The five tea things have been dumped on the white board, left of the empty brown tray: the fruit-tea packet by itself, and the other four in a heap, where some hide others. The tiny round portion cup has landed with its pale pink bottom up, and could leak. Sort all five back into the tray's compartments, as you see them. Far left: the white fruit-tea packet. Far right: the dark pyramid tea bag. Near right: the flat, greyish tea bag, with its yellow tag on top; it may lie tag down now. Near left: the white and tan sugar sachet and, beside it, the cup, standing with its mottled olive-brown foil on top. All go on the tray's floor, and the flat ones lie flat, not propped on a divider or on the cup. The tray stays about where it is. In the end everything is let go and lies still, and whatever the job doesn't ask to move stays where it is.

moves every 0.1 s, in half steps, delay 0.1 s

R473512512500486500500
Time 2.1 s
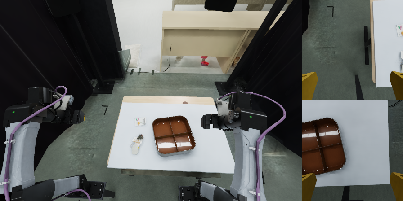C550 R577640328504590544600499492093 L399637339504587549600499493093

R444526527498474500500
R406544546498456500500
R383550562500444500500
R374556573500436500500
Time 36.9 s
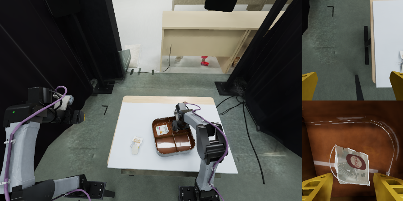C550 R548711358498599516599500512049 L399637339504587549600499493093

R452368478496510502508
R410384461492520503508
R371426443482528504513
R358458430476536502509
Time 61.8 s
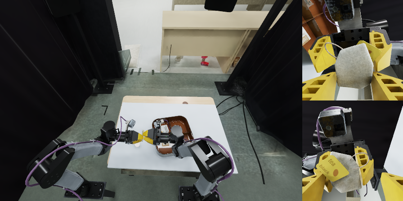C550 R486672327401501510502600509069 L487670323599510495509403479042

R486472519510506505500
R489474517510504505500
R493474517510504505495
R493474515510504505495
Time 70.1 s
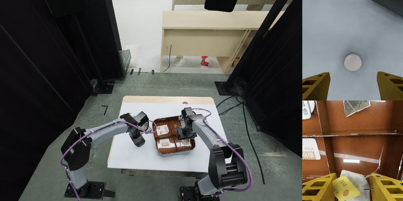C550 R550699334495600507599504511039 L477699333509600503554497416059

R512586505499498490500 L477508484493502515500
R512574503497500492500 L480508482493502513500
R512568499495500492500 L480508482493502513500
R510554495493500493500 L483506483493502511500
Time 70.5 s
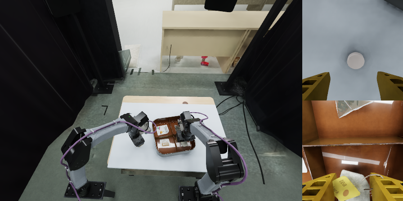C550 R550708335497600509599503511039 L476700333506600504554500416059

R511542491493500493500 L489506487495502508500
R511534489491500493500 L493502493496502504500
R513534485491500491500 L498500496
R512534481489500491500
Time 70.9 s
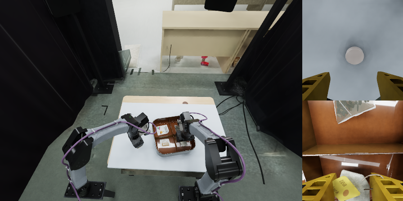C550 R550710336496599511599502511039 L474701331502600501553500415059

R512534481489500491500
R510528481489500493500
R507516489494500497500
R502506496
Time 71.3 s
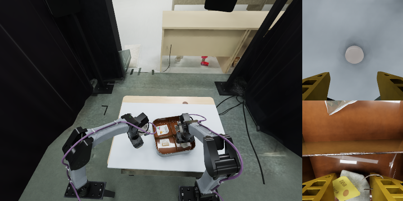C550 R552713334499600506599500511039 L474701331502600501553499415059

hold
hold
hold
R500500498498500500514 L502522500
R500500498498500500510 L504544500
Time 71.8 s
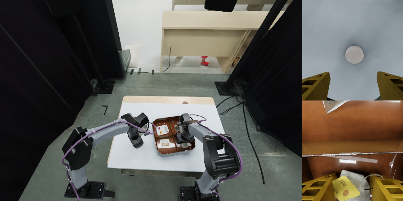C550 R552714334500600506599499511041 L474701331502600501553499415059

R500500498500500500506 L504562498
L500576496
R500466500 L500566496
R500436500 L504552500
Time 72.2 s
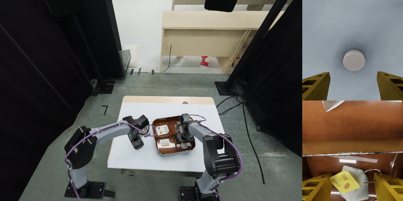C550 R552714334500600506599499511050 L473707330501600500552499415059

R496392502502498502500 L504540502
R492354505504498506500 L504536502
R463344495506498526500 L500536498
R436356477502496546500 L498538496
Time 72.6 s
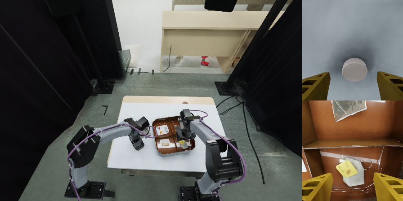C550 R551702337499600509599500512050 L474711331502600501552500415059

R408390458498494566506 L496532494
R390408455497492581506 L496526494
R384418460501490584507 L496520494
R383418466503492586500 L496518494
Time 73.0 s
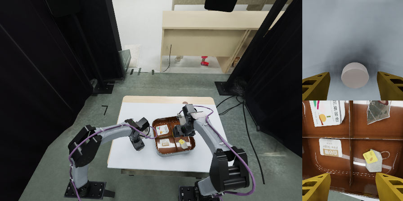C550 R541688335474596510596524515056 L475713331503600501552500415059

R401430470504494574500 L493520493
R418438479503496562500 L493518493
R443446493506498546500 L496516494
R460454499507500532500 L500510498
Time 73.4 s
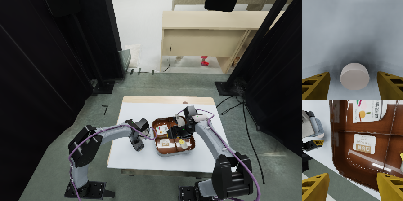C550 R529683330448585507585550517059 L474715330502600501552500415059

R472460500506502524500 L502504500
R478464500506502520500
R482466498506502518500
R482466498505502516500
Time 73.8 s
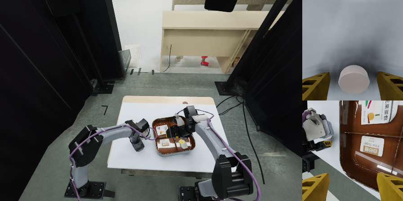C550 R527681330443582507581555517059 L474716330502600501552500415059

R486472499505502514500
R490482501503502508500
R494492501
hold
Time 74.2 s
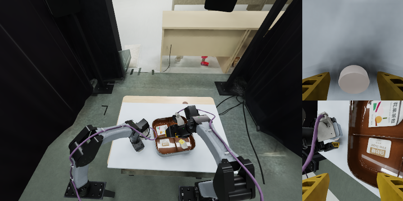C550 R525677330438578510578559518059 L474716330502600501552500415059

hold
hold
hold
L498500500500498500495
L498500500500498500495
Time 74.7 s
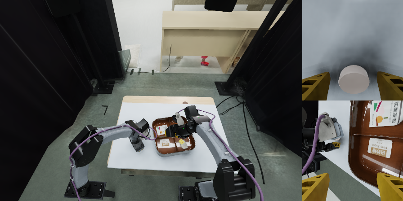C550 R525677330438578510578560517059 L474716330502600501553500415058

L498498500500500500492
L500498500500500500492
L500498500500500500492
L500498500500500500492
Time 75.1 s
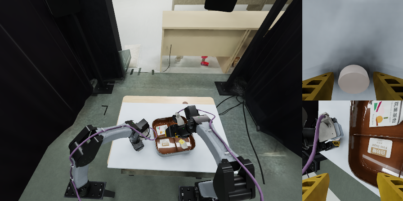C550 R525677330438578510578560517059 L474716330502600501553500415047

L500498500500500500492
L500498500500500500492
L500498500500500500492
L500498500500500500492
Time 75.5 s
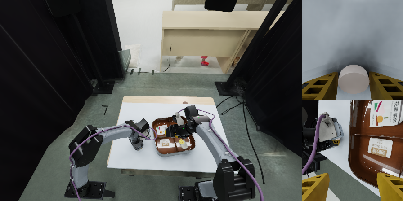C550 R525677330438578510578560517059 L474716330502600501553500415036

L500498500500500500492
L500498500500500500495
L500498500500500500495
L500478500500500500506
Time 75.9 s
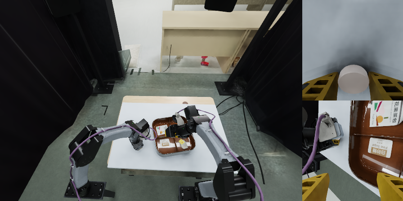C550 R525677330438578510578560517059 L474716330502600501553500415035

L500458500
L500416500
L504378504
L507388507504500496500
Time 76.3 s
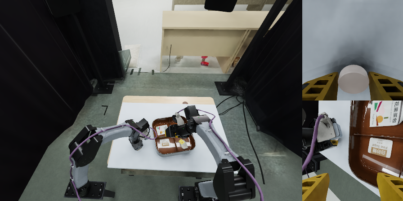C550 R525677330438578510578560517059 L473713330500600499553499415035

L502418502504500496500
L492458495
L491476493
L498478498
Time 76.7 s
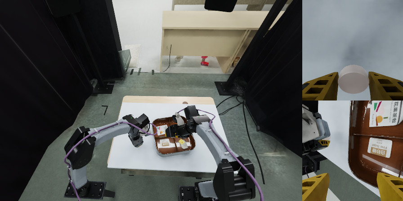C550 R525677330438578510578560517059 L474703330501600500553499415035

L500478502
L502478504
L504478506504500496500
L507480507506500496500
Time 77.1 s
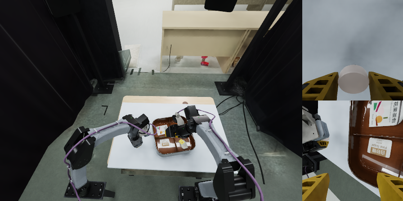C550 R525677330438578510578560517059 L473702330500600499553499415035

L504488506
hold
hold
L500504500
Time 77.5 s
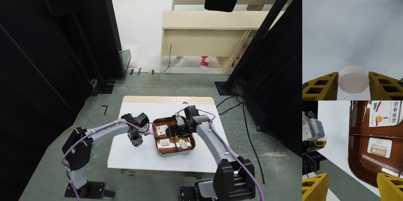C550 R525677330438578510578560517059 L474700330502600501553500415035

L500504500
L500504500
L500504500
hold
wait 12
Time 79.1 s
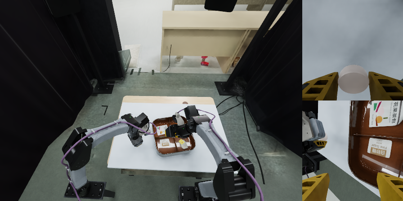C550 R525677330438578510578560517059 L474700330502600501553500415035

hold
R486500499493502515500 L506492499501502484500
R472500498484506527500 L512484499501504468500
R450498496474510548500 L518468500504508448500
R433500496463512565500 L533452507506510429500
R425508492452514576500 L543446512507514419500
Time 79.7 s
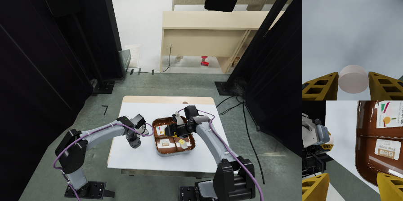C550 R521675330430571509572568513059 L473700328513599501553494415035

R421508493449514581500 L553446512509516415500
R419500495449514585500 L557446509509520413500
R417490497451514586500 L559442509511520411500
R424484500455512584500 L559434511514520408500
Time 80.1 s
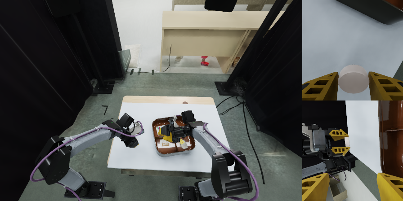C550 R511678329411545504545589489059 L474696328546589502547478415035

R430476504461510582500 L559426513516520406500
R440470507470508571500 L559418513518522404500
R446472499472504567500 L557412513518520402500
R457474488478500554500 L553406512520520402500
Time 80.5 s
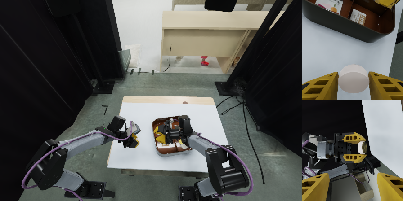C550 R503679332403522507519594472059 L479693328575566502533465413035

R470472478484498546500 L549400510520520402500
R480470474489496537500 L545398510522520404500
R490470473496496526500 L539406509520520410500
R498474476502494518500 L528414504520518422500
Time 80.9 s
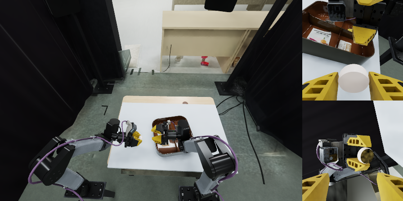C550 R498678332401507509503593463059 L484686329595531502516458411035

R502482482505496510500 L520418502520516432500
R502500482501496506500 L510426497522514448500
R503510484 L503440494519512464500
R505516484 L497452492518510476500
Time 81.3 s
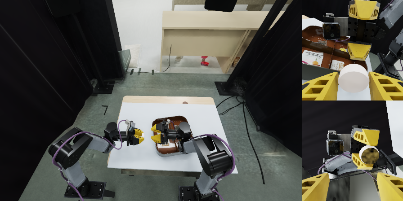C550 R498673332400501508498594466059 L488680330600506500502458409035

R503516486 L498472494513508487500
R501510492 L498490496509506493500
R502504496 L498498498506504496500
L498500500504502498500
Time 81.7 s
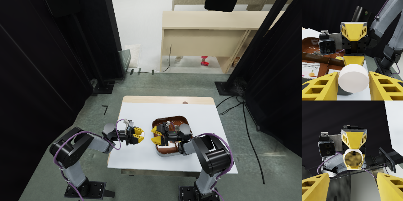C550 R498674330400500507498593464059 L488675329600499497497463407035

hold
hold
hold
hold
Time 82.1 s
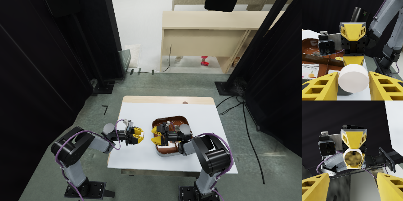C550 R498675329400500506498593464059 L488675329600498496496464407035

hold
R478502502
R460500501
R448498502
R451494512
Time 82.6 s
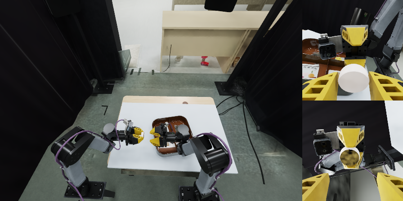C550 R495675327400500503499593463059 L488675329600498496495464407035

R460492525502510500500
R468492531502512500500
R476494530500512498500
R480496528500510498500
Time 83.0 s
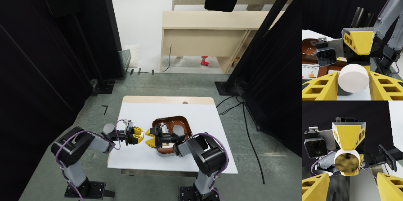C550 R489675326400500502500593464059 L488675329600498496495464407035

R478496526500510498500
R476494524502508500500
R476496524502508500500
R478496526502508500500
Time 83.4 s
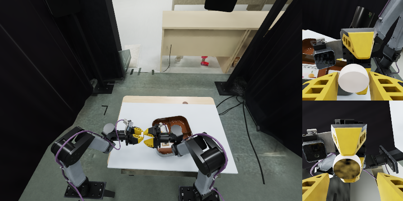C550 R486675326400501502500593463059 L488675329600498496495464407035

R484494525504510500500
R488492523504508500500
R492492523502508500495
R492492523502508500495
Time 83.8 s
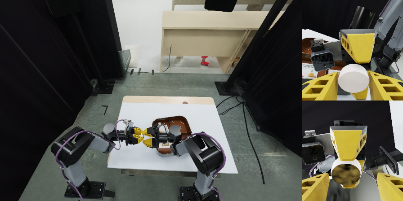C550 R485676327400501503500593463058 L488675329600498496496463407035

R492492523502508500492
R492492521504508500492
R493494517502506500492
R497498510502504500492
